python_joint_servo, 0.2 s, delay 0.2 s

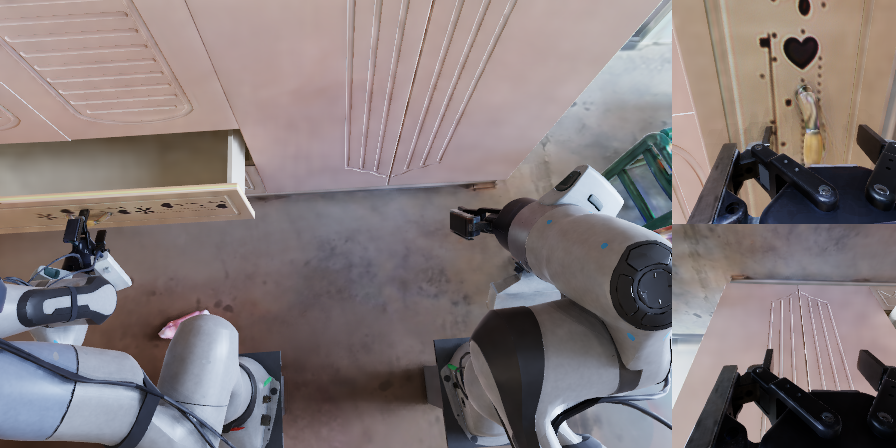R joints 6 -87 11 -164 7 108 8, 247 -202 805, 50 1 -86, -1 100 0, 88. L joints 77 39 -15 -133 -114 119 86, 427 642 405, 96 2 -28, -28 1 -96, 88. Camera 31 47 1445, 31 -1 -95, -7 -100 -1
right.servo_j([0.097, -1.517, 0.199, -2.858, 0.130, 1.877, 0.146])
right.gripper.move(0.088)
left.servo_j([1.340, 0.688, -0.259, -2.314, -1.993, 2.069, 1.508])
left.gripper.move(0.088)

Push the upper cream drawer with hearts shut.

left.servo_j([1.232, 0.784, -0.324, -2.124, -2.089, 2.163, 1.456])
